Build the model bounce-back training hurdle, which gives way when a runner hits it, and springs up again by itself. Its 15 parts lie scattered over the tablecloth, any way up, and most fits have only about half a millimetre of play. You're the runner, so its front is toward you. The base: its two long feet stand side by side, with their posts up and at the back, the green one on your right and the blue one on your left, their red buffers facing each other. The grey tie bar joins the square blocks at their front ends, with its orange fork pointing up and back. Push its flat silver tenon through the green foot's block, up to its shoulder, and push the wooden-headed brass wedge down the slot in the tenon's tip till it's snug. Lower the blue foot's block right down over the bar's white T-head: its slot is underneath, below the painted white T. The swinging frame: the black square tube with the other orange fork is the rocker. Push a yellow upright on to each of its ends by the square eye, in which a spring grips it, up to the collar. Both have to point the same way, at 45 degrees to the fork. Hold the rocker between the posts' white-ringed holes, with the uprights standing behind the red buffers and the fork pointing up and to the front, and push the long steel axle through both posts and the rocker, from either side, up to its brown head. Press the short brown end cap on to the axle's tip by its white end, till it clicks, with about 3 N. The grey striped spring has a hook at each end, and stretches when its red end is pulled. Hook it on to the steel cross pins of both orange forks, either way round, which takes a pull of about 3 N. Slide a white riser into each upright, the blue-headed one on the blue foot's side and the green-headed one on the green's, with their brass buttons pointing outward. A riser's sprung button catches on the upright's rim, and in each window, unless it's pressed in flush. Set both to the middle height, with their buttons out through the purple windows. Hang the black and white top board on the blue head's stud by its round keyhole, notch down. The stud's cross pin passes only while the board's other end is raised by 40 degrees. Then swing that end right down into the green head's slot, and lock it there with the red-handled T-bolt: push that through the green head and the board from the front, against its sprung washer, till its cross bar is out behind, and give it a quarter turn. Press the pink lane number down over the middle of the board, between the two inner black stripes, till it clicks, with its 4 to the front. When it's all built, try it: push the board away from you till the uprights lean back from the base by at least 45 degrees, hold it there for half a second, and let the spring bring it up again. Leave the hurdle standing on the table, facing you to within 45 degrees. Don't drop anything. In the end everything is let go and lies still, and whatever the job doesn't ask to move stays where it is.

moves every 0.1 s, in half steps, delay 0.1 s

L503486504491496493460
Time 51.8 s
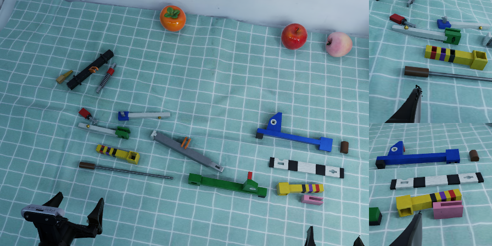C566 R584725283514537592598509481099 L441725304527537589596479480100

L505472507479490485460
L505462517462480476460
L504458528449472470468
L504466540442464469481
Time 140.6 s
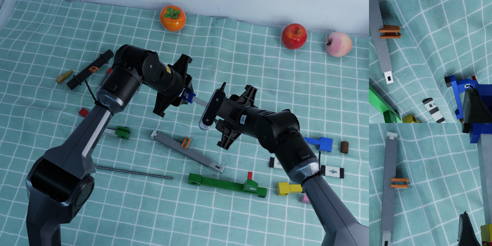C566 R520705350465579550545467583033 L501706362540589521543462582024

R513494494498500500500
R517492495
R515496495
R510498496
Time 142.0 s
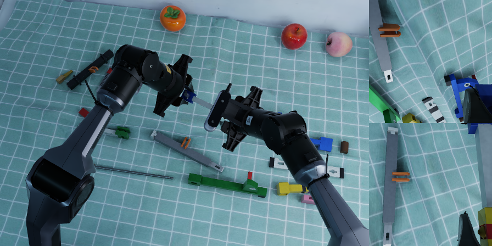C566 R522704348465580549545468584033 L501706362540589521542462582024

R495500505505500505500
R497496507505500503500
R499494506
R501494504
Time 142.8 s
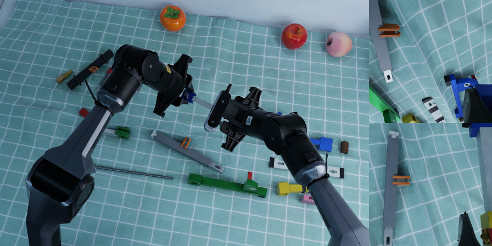C566 R521705349463578550545468583033 L501706362540589521542461582024

hold
hold
hold
hold
R500500500500500500467
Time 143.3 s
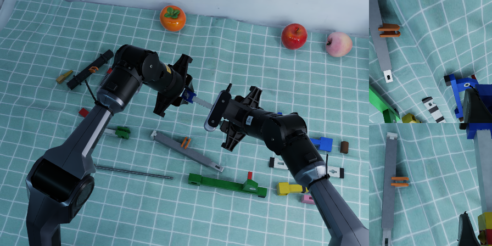C566 R521704349463578551545468583033 L501706362540589521542461582024

R500500500500500500467
R500500500500500500482
R500500500500500500483
R500500500500500500483
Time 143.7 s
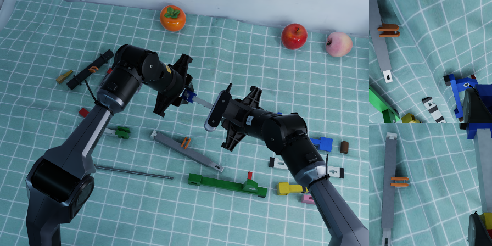C566 R521704349463578551545468583018 L501706362541589521542461582024

R500500500500500500483
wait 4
L506500497
L511498494500500498490
L509498494
L511498494501500496490
L517498491
L518498489
L522496486
R496500499 L523494482
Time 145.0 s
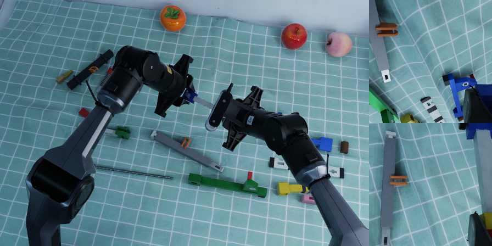C566 R522704349463578551546468583018 L502706362541588522542460582024

R496498499 L527494481
R496500499 L529492479
R496498501 L533492476
R496498501 L531492479
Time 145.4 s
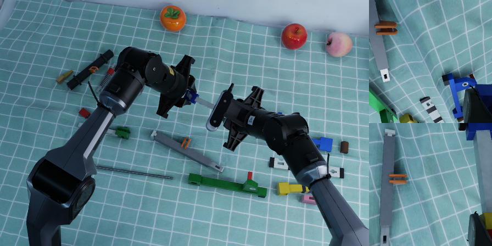C566 R523705349463578551546468583018 L503707361540589522541460582024

R494496501 L529492479
R494496499 L529492479
R494498499 L529492479
R494498499 L529492479
R494498499 L529492479
R494498499 L529492479
R494498499 L529492479
R494498499 L523492482
R494498499 L518492485
R494498499 L512492488500502498490
R494498499 L509492490
R494498501 L509492490
R494498501 L503492493502502500490
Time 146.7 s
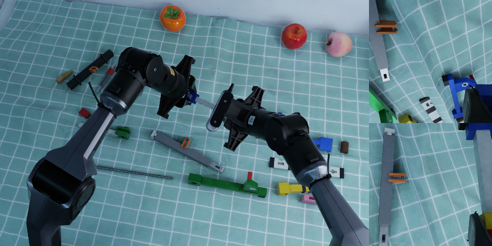C566 R523705349464578551545467583018 L503706361540589523541461582024

R496498501 L499492496502500502490
L496492499
L492492503504498501490
L490494504
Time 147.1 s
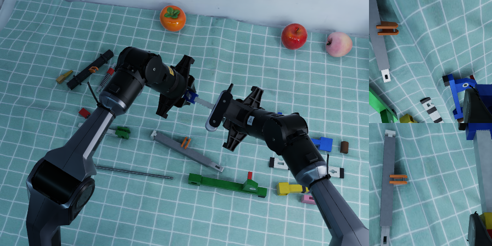C566 R522704349463578551546467583018 L502706361540589523541461582024

L490494504
L494496503
R504504499 L496498503
R504502501 L496498503
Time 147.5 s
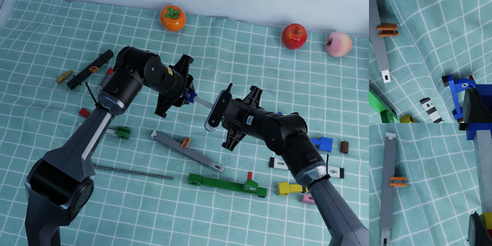C566 R522704349463577551545467583018 L502705361540589523541460582024

R504502501 L496498503
R504502499 L496498503
R504502499
R504502499
R504502501
hold
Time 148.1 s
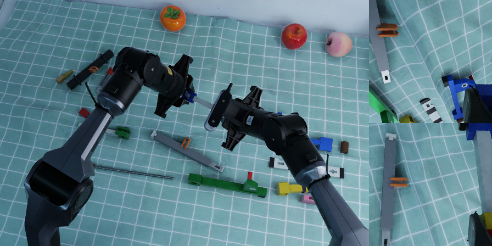C566 R522704349463577551546467583018 L501705361540589524541460582024

R502502500500500498517
R500502500500500498517
R502502500500500498513
hold
L499502496
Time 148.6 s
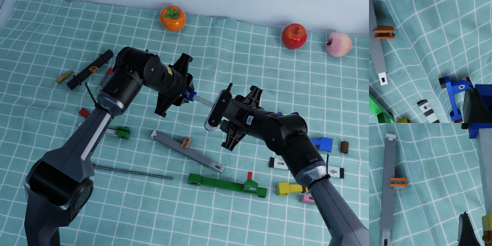C566 R522704349463577551546468583033 L501705362539588525541459581024

L499502496
R498500498502498498500 L499502496
R496498499506498497500 L499502496
L499502496
L499502496
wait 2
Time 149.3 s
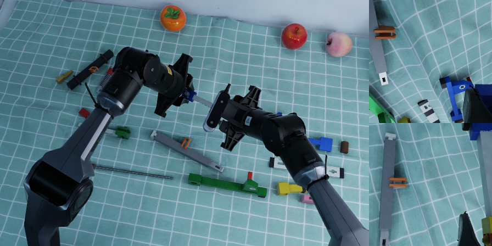C566 R521704349463577552545466583033 L501705362539588525541459582024

hold
hold
hold
hold
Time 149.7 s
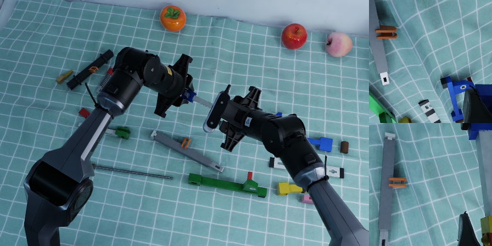C566 R521704349463577552545465582033 L501705362539589525541459582024

hold
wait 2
R504502501500498502500
R509504503503496504500
R507502503503496504500
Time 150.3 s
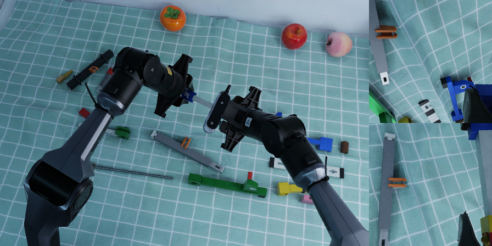C566 R521704349463577552544465583033 L501705362539589525541459582024

R507500505
R505498505
R505498503
R505498503
